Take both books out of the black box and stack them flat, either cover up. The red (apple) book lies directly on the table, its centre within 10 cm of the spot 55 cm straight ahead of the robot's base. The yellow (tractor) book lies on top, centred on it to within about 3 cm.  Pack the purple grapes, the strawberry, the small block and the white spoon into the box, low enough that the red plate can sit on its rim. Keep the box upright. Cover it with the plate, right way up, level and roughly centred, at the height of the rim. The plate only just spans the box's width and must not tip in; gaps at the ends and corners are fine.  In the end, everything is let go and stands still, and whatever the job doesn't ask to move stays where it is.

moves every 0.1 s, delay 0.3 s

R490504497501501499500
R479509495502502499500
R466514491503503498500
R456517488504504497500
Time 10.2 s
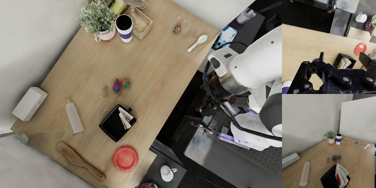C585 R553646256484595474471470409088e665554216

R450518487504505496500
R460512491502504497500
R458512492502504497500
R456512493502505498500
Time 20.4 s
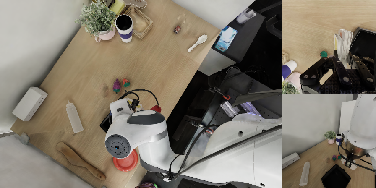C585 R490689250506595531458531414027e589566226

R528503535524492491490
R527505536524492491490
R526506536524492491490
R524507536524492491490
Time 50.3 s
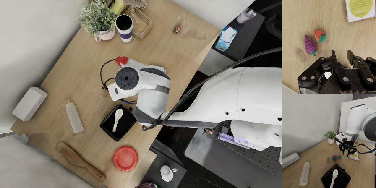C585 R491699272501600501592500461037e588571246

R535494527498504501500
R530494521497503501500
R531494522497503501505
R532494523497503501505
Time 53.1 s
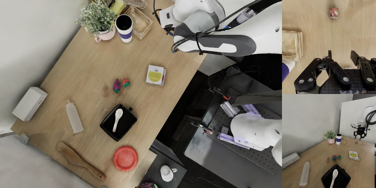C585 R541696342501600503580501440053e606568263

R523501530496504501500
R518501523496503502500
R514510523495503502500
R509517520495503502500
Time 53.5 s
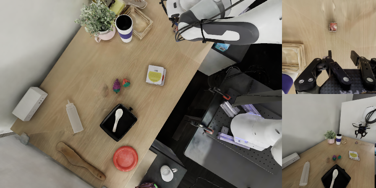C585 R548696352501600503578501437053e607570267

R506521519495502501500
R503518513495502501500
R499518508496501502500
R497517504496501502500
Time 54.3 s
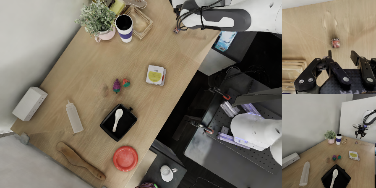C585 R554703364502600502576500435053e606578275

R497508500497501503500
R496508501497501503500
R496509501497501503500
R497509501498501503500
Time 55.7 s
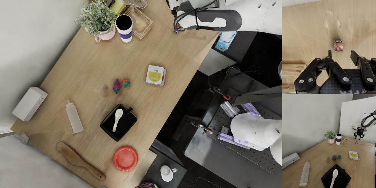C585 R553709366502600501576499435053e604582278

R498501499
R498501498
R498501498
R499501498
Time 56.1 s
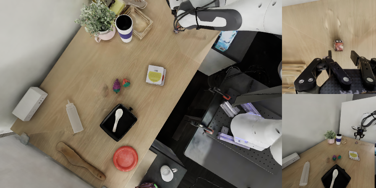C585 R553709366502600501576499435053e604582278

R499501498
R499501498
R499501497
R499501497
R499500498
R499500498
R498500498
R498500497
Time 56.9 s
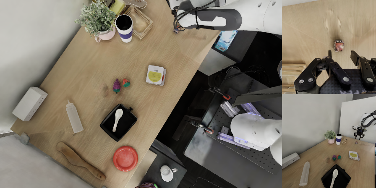C585 R553710366501600500576499435053e604583278

R498500497
R499500497
R499500497
R500512498498497502500
R501523498498493502500
R501533498499493502500
R499539499499495502500
R497534499499497502500
R495527499
R494517500
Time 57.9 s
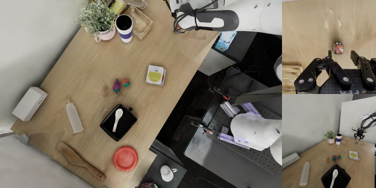C585 R554715366502600500579499439053e604585280

R494510501
R495504500500500502460
R495502500500500502460
R496500499499500502460
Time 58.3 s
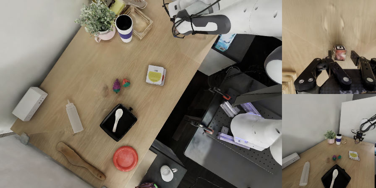C585 R555724366502600499580498441053e602590282

R496500499499500502461
R496500498499500502471
R496501498499500502475
R497501498499500502475
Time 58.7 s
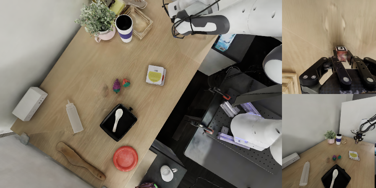C585 R554725366502600500580499441027e602590283

R497501498499500502475
R497501498
R496501498
R496501498
R497501498
R497489498
R497477498
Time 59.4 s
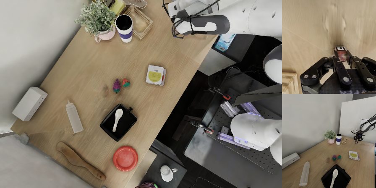C585 R554725366501600500580499441025e602590283

R495456494
R494437488
R488429472498504500490
R482428457497508500490
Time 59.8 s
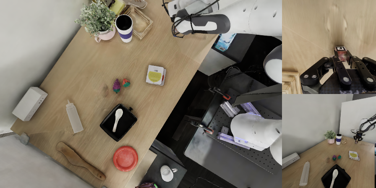C585 R553723367500600501580500441025e603589282

R479446445497512499490
R479463439497514499490
R481477439497516499490
R491487452497513499490
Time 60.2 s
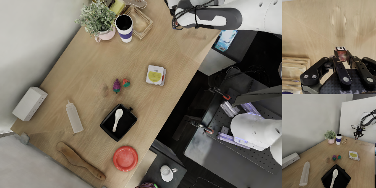C585 R548705365499600501579502438025e604581277

R492491455498512499490
R490493456499513499490
R485493452499514499490
R488493460500511500490
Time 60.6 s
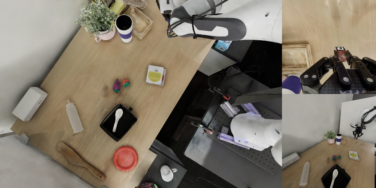C585 R539698352499600500571501430025e603574269

R487492460500511500490
R486492459500512500490
R484492455500514500490
R488493463501511500490
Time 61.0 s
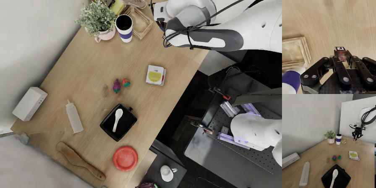C585 R533698341500600499564499423025e601572265

R487493461501512500490
R487493460501513500490
R485493456501514500490
R490493464501511500490
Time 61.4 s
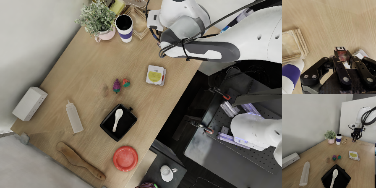C585 R526697332500600499556499417025e600571261

R489493463500511500490
R489492463500512500490
R485492459500514500490
R490493465501511500490
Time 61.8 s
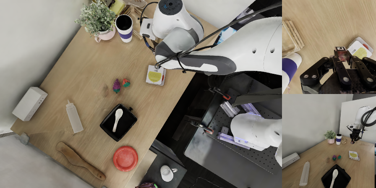C585 R519697321499600499548499412025e598569257

R489493463501511500490
R488493461501512500490
R485493458501514500490
R490494466501511500490
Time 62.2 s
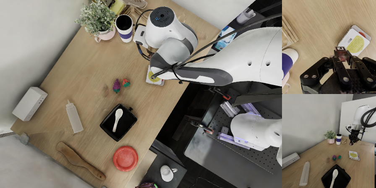C585 R513696312499600499539499408025e596569253

R490494465501511500490
R489494465501512500490
R486493461501514500490
R490493468501511500490
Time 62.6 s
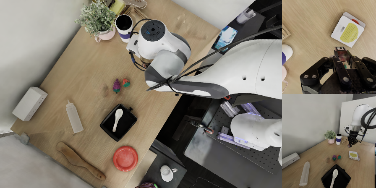C585 R506696302499600499530499405025e594568249

R488493467501511500490
R486493467501512500490
R482493463501514500490
R486493470501511500490
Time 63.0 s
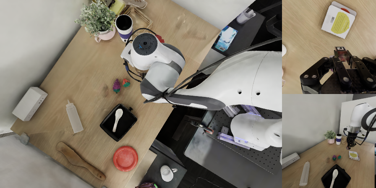C585 R501695291499600499521499402025e592568246

R484494469501511499490
R483495469500512499490
R480496465500513499490
R485498472500511498490
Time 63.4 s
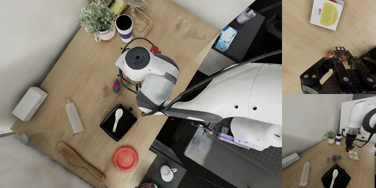C585 R495694281498600499511500401025e591568242

R484499470500511497490
R483499468500512497490
R479498464500513497490
R485499472500511497490
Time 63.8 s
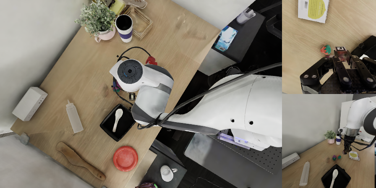C585 R488693272497600500501500400025e589569239

R484499471500511497490
R483499470500512497490
R480498466500513497490
R485498472501511497490
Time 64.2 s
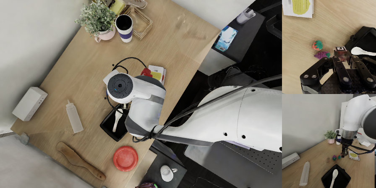C585 R481693262496600499492499400025e586571236

R483499471501511497490
R482499470501512497490
R479499466501513497490
R484499474501511497490
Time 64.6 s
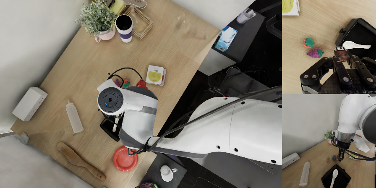C585 R475692252496600499482499402025e583573233

R483499472501511496490
R481499471501512496490
R478499467501514497490
R483500475501511497490
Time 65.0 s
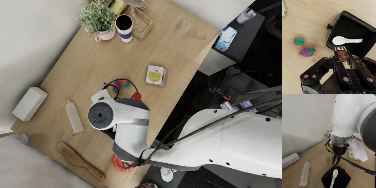C585 R469692242496600499473498404025e579576229

R483508478501510497490
R484514482501509497490
R483517484501509497490
R488514488501507497490
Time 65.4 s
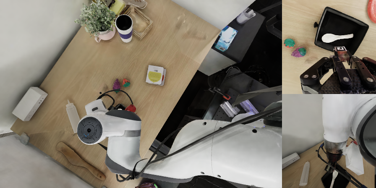C585 R462691233497600499464498407025e575580226

R491514492501505497490
R494513497501504497490
R496512499501504497490
R497511499501503497490
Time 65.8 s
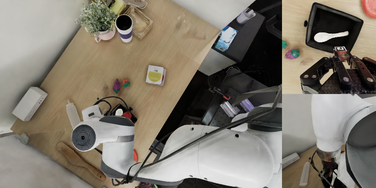C585 R458696228497600500459498409025e571586224

R498510499501503498490
R500506498500503498490
R500505498500503498490
R499505499501503498490
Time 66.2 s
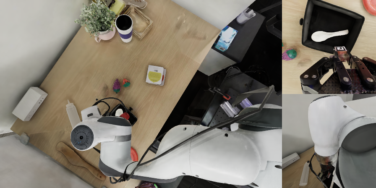C585 R455700228497600500458499409025e569590224

R499507499501502498490
R500506499501502498490
R501504499501502498490
R501502499501502498490
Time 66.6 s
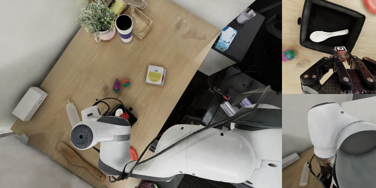C585 R455702228498600499458498409025e568591224

R501500499501502498490
R502499499501502498490
R503499500501502498490
R504499500501502498490
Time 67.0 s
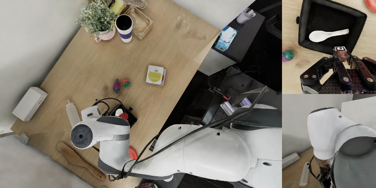C585 R454704228498600500458499409025e567593224

R504499500500502498490
R504499500500502498490
R504499499500502498490
R504499500
R504499500
R504499500
R504499500
R504499500
R503499499
R502499499
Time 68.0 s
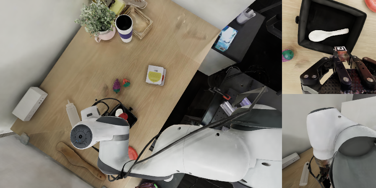C585 R454704228498600500457499410025e567593224

hold
hold
hold
hold
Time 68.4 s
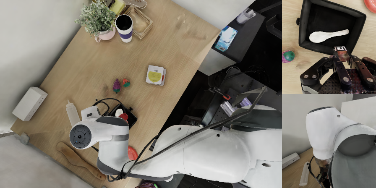C585 R454704228499600500456499410025e567593223

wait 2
R501508499500502500490
R502517499500504500490
R502528500501503500490
R501536500
R498536500
R496533501
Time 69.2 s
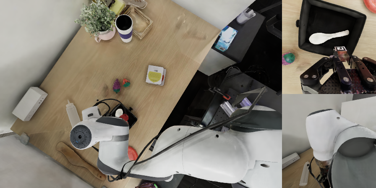C585 R455706227500600500454500411025e566594223

R494525501500500503490
R493518501500500503490
R492512501500500503490
R493508501500500503490
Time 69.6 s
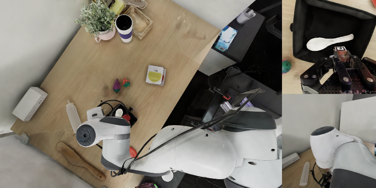C585 R457716227502600501453501412025e564598222

R493506501500500503490
R493504500500500503490
R494503500500500503517
R494503500500500503517
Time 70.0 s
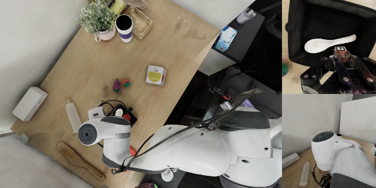C585 R457719227502600501453502412025e563601222

R494503500500500503517
R494502500500500503516
R494502500500500503507
R494502500500500503500
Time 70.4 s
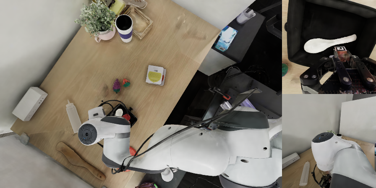C585 R457720228502600501453502412030e563601222

R495503500500500503500
R495503500500500503500
R496503500
R497502500
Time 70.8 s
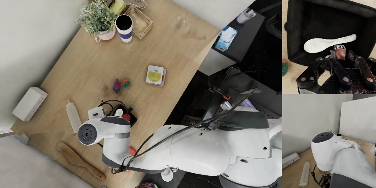C585 R456720228502600501453501412042e563601222

R498501500
R498501500
R500490500
R503478500
R504456501
R507437501
R513438509502506499500
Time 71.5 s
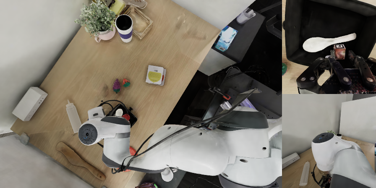C585 R456720228501600501453501412042e563601222

R519447516504511498500
R523466523507517497506
R524482528509520497506
R525493531511522496507
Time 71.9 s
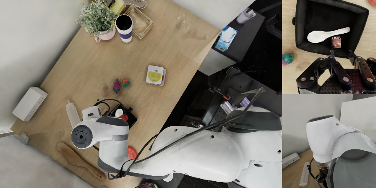C585 R453705229498600502450500413042e566595222

R524496534512523496500
R523496536512523496505
R521495538513523496500
R520495539513523496505
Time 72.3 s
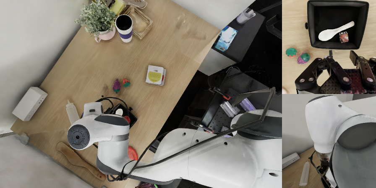C585 R456699237501600509433507426050e568591221

R518496539513523496500
R516497539513523497505
R513498539514523497500
R512499540514523496505
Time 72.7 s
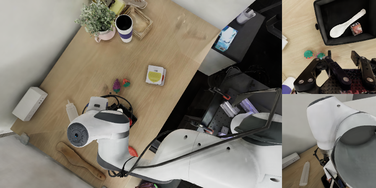C585 R461697247507598518417516446056e568591219

R511499540514523496500
R510500540514523496505
R509500541514523496500
R508502539514523496506
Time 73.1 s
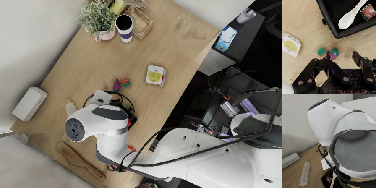C585 R465696257515596526407522470062e567593219

R506505537514523497500
R501514534511519497500
R498522531508513498500
R497523527505508498500
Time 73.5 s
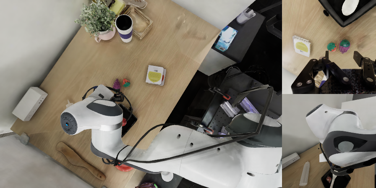C585 R468695266524592532404527496068e564599219

R496523522503505499500
R496520516502503499500
R496516512
R497514510
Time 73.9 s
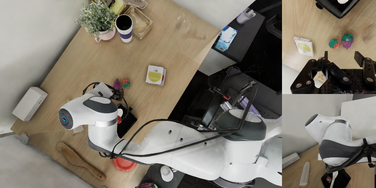C585 R467700272530589536405528511070e561609222

R498512510
R499509510
R500509510
R500510510
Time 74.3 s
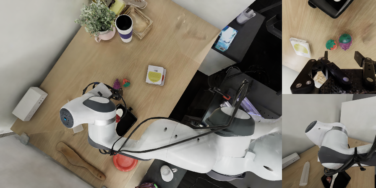C585 R466705273530588537405528512070e559615223

R500511510498502499500
R501510509498502499500
R502508509498502499500
R502506508498502500500
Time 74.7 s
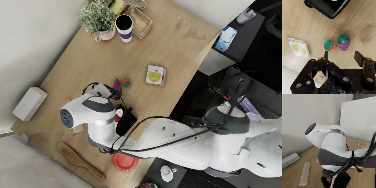C585 R465707274530587538405528512070e559619224

R503504508498502500500
R503503508497502500500
R503503508497502500500
R503503508497502500500
